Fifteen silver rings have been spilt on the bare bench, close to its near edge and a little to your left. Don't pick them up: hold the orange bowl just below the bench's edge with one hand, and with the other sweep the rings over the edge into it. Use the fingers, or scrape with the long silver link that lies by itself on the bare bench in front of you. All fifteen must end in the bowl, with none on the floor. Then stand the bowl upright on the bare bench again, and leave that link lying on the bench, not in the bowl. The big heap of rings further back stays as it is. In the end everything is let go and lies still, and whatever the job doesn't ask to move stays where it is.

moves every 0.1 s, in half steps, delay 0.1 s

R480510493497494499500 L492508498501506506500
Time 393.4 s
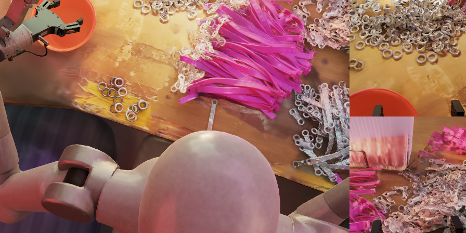C580 R620704320502527596600502497071e572731208 L434704352550558564577503437071e400706242

R461520486495486496500 L486514497504512514500
R429538475491474493500 L471528494504522526495
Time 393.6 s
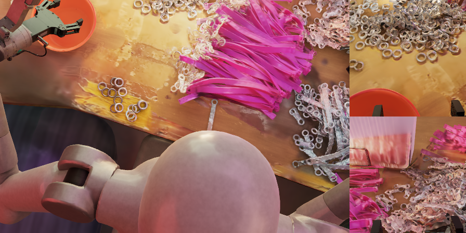C580 R617706319498528596600501502071e572730205 L433705352550559563574508434071e398704241

R408550467487468494500 L464536491506528534495e458432481
R399556463484466493500 L459542490505530536493e458426481
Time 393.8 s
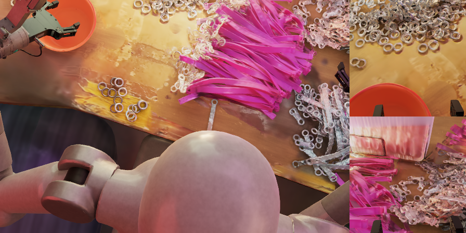C580 R608711316488532594599499513071e572729200 L430708351550563560565518427067e395699240

R399556463486466492500 L458546488504530537495
R397556461486464492500e520472428 L459544490504530537493
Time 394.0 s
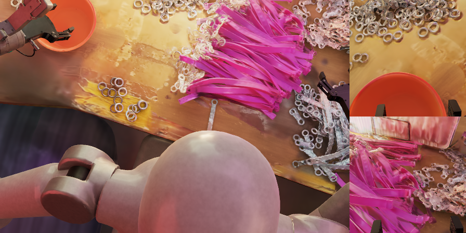C580 R597716312477537590597497525071e572727193 L426713350547568556553528420063e392693239

R397558461485464490500e529468431 L460540491505530536495
R396558459485464490500 L460540491504532535494e479444496
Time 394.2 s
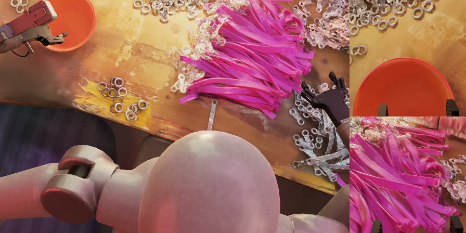C580 R587721309468542585593496537071e574725187 L422717349543573552540536416059e390689239

R395556460486464492500 L459540490504532535500e478440494
R397556461486464492500 L458542488505530536494
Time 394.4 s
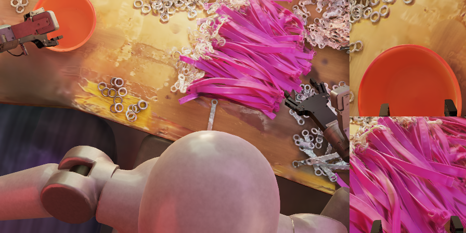C580 R577727305459547578587495549071e576722182 L418721348540577549524543413056e388684238

R396556459486464492500e549468469 L459542490505530536495
R396554459486464492500e559466478 L463538492507532535493
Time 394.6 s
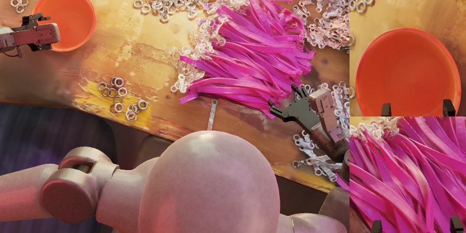C580 R566732301451552570580495560071e580720180 L413725347535581547508547412052e387681238

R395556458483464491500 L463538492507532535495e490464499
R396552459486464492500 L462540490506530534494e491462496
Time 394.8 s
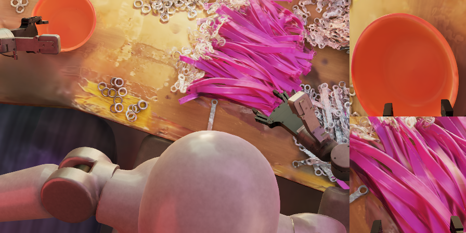C580 R556738297445558560572497569071e585717179 L409729347530584546492550414048e387679238

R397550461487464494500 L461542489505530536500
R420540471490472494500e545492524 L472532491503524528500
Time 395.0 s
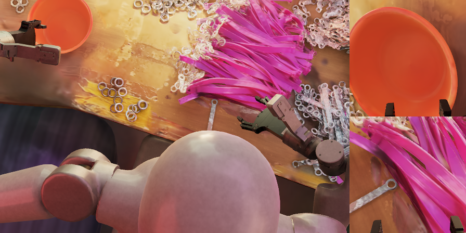C580 R546743293439561550562498578071e589716180 L405733346523586545476550417045e386676238

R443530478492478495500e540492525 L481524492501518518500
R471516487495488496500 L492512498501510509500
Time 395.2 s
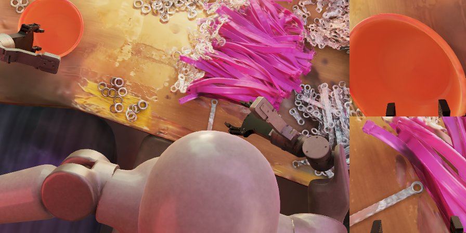C580 R539746291436564544556499583071e593716182 L403735345520587544466549419045e386675238

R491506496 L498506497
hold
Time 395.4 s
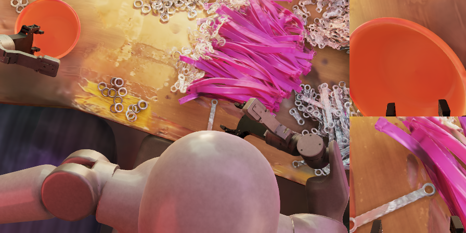C580 R538747290436564542555500584071e594716184 L402735345519588544465548420045e386675238

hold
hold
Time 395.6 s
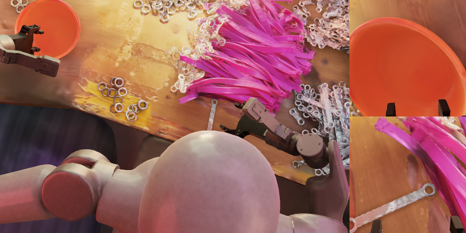C580 R538747290436564542555500584071e593716183 L402735345519588544465548419045e386675237

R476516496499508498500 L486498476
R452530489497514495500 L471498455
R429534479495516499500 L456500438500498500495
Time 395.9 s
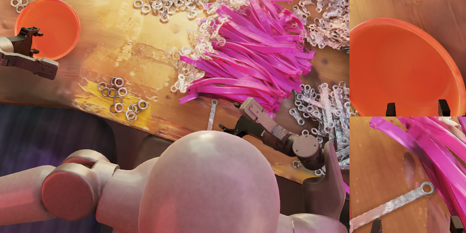C580 R535751290441567545560498580071e591716182 L400735341519588544465548420045e387676233

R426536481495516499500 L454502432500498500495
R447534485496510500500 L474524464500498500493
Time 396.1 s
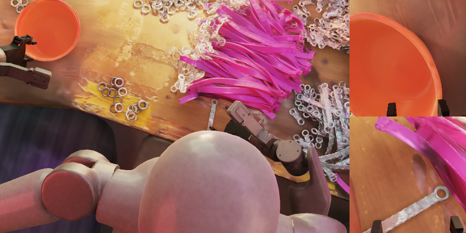C580 R528755289445569548565499576071e586717180 L395736334519588544465548420041e388677228

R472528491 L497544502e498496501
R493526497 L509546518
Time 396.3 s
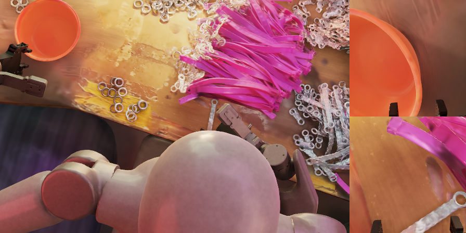C580 R525757288445568548566499576071e583718178 L395740334519587545465548420037e389678227

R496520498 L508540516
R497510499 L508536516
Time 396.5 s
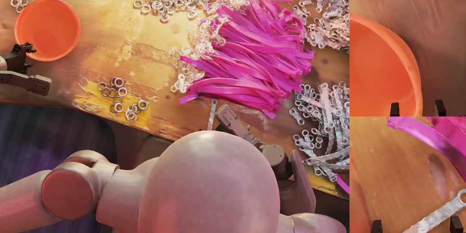C580 R525759288445568548566500576071e583718178 L395744335519588544465548419037e388677229

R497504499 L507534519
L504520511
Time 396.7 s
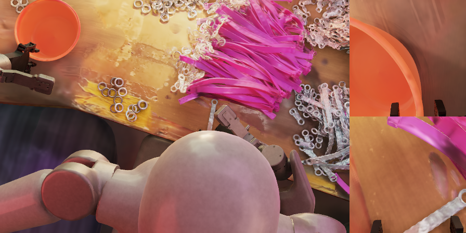C580 R525759288445568548566499576071e583718178 L396747337519588544465548419037e388677231

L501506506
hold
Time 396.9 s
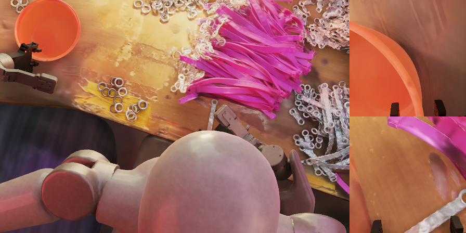C580 R525759288445568548566500575071e582718178 L396748337519588544465548419037e387677231

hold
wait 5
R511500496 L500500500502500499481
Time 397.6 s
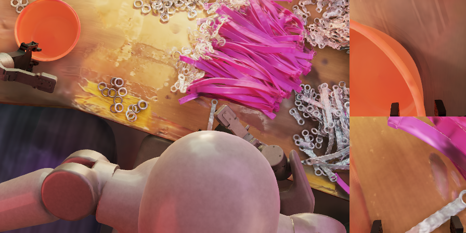C580 R525759288445568548566500575071e582718178 L396748338519588544465548419037e387677232

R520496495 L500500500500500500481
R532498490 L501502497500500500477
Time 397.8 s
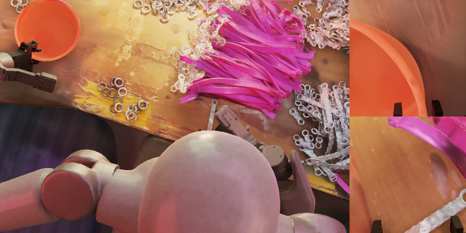C580 R526759287444568548565500576071e583717177 L396748338519588544465548420021e387677232

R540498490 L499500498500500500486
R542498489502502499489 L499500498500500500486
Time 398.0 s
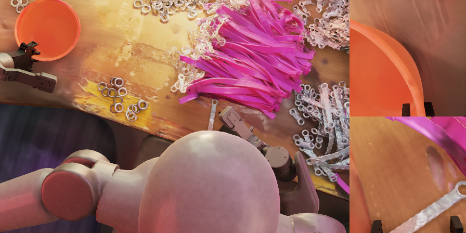C580 R529759286444568548565501576071e584716175 L396748338519588544465548419008e387677232

R542498489501502497489 L502500499500500500492
R540498490499500498485 L502500499500500500493
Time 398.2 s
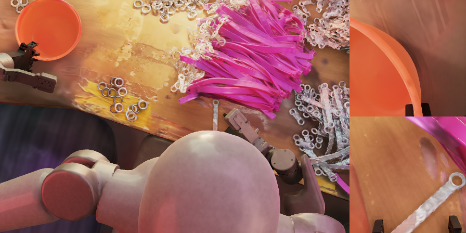C580 R533759285445568548566500575062e585714173 L396748338519588544465548419008e387677231

R543498493499500498491 L500500500500500500493
R546498498501500497488
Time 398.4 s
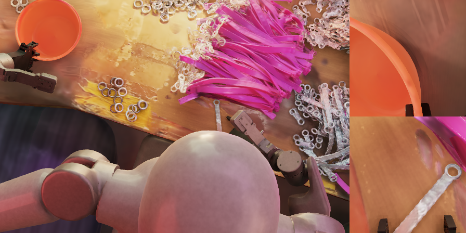C580 R537759284445568548566501575054e587712172 L396748338519588544465548420008e387677231

R545500501502500499492
R544500507502502499489 L500488500
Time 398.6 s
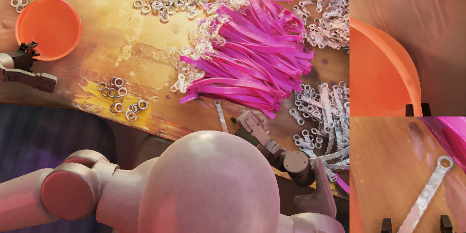C580 R540759284444568548565500576048e588711172 L396748338519588544465548420008e387677231

R543500509501502497493 L500478500
R542500512501500497489 L501472502
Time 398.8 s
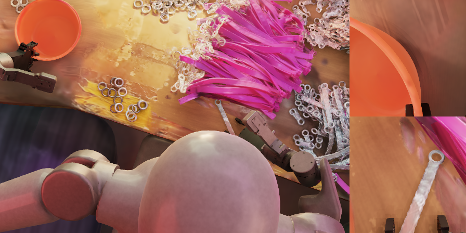C580 R544759284444568548566500575042e589711172 L396746338519588544465548419008e388677231

R543500517501500497492 L500472500
R541500522501502497489 L500482500
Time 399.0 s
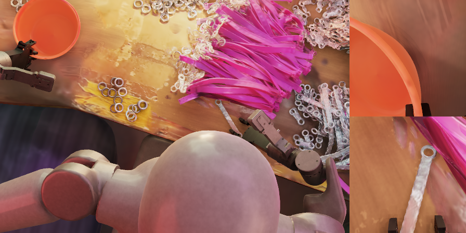C580 R547759285444568548565500576035e590711173 L396744338519588544465548419008e388677231

R539500526501502497493 L500494500
R526500517
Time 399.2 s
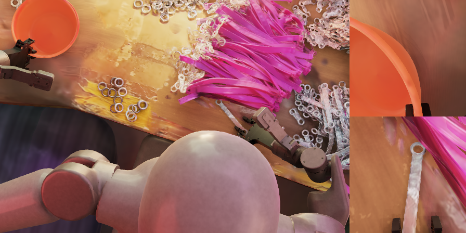C580 R550759287445568548566500575029e591711174 L396743338519588544465548419008e388677231

R514500508
R507500503
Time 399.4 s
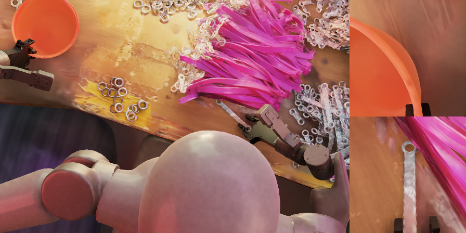C580 R551759288445568548566500575028e592712175 L396743338519588544465548419008e388677231

R507500503
R507500503
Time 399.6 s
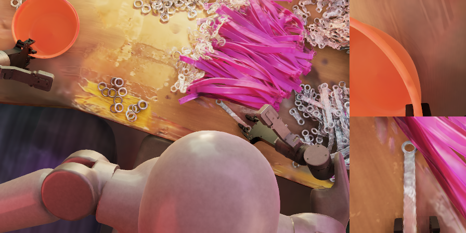C580 R552759288445568549566500575028e592712175 L396743338519588544465548419008e388677231

R507500503
R507500503
R505500501
R505500501
R505500501
R505500501
R505500501
R505500501
R505500501
R505500501
R505500501
R504500502
R503500501
R504500500
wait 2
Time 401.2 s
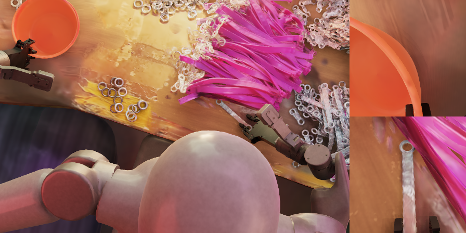C580 R552759288445568549566499575028e592712175 L396743338519588544465548419008e388677231

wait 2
R492498498 L504498472504504500493
R482498497500502500500 L508496444511508498493
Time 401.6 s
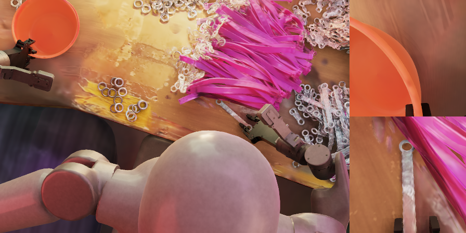C580 R552759288446568549566499575028e592712175 L397742336520587545464549421008e389678227

R484500496500502500488 L508494412515512498493
R488502496499500503488 L509490394518516499493
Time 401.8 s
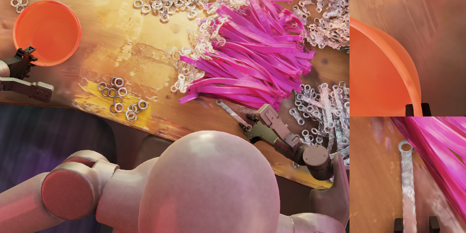C580 R551759288447569550567499574024e591712175 L398742327523584549460554425008e393680218

R491502496499500503483 L511492386518518499493
R492502498499500503489 L514494387518520499493e591532399
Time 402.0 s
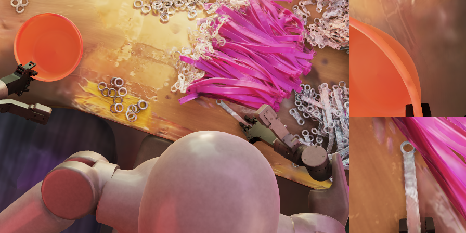C580 R551759288447569550567499574013e591712175 L399741316527581552455558432008e400682207

R493502497499500503488 L516496386514524501493e591534418
R493502497499498503488 L516496390514528501493
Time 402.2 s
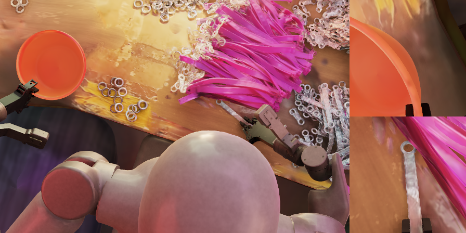C580 R551759288447568550567499574013e591712175 L401741303531579553448561440008e409684198

R483490487498488501488 L520500393512536504493
R472480477498478501490 L520506390509540507493
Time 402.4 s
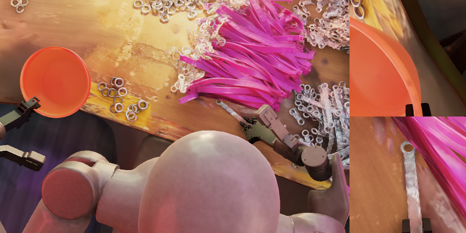C580 R550759287445569548565500576012e592711175 L402740295536576554442564449008e414682192

R448462480501476502490 L527510374503552510493e513376460
R427446490504478502490 L538512354503562510493e521376464
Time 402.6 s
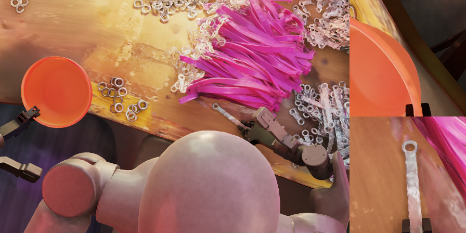C580 R546757284441569542559501581012e594711176 L403741289538576553436563456008e415676189

R408436494504478500490 L541526343499568510493e524404470
R400432497504476500490 L545540331494574510493e525432476
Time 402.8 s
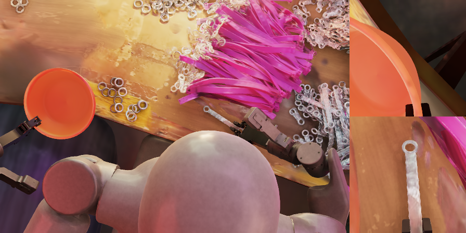C580 R538753284439570538554501584012e596712180 L404742282540577550428560466008e417670187

R393430504504476502490 L534568347484564508493e505458492
R393432513505478504490 L520592369475550505493e483478510
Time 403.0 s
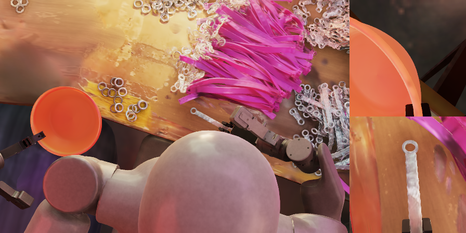C580 R529748283436570532547502588012e597716187 L406747269546580539420556479008e417666186

R392438530507480503490 L508598416473530502493
R394444540507484500490e491536633 L502590461479514501493
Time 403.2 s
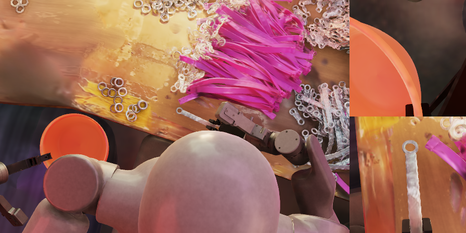C580 R519743286434570529541502591012e596720198 L407758259548584525417553483008e415665188

R397454554505486501490e482528641 L503584486485508502493
R403462563505488501490 L509580495486504504493
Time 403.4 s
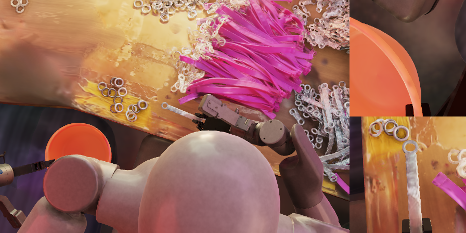C580 R509739290433569526538501593012e594723211 L407766257548586518416551483008e412668191

R407468570504490502490 L516574507488502503493
R407470570504490502490 L519568516488500500493e468534536
